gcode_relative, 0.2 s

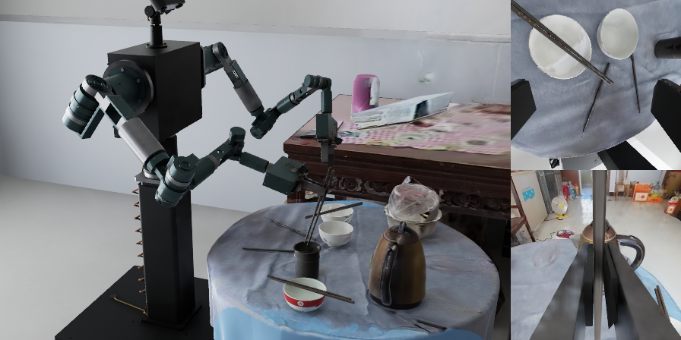R 586 -139 296, 96 0 -27, 0 -100 0, 6. L 506 281 239, 17 -45 -88, -5 -89 45, 80. Camera 943 -1677 929, -32 88 -34, 94 34 0

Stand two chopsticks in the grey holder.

T1 G91 G1 X-0.2 Y-0.4 Z-7.1 A-0.1 B0.1 C0.0 S0.0
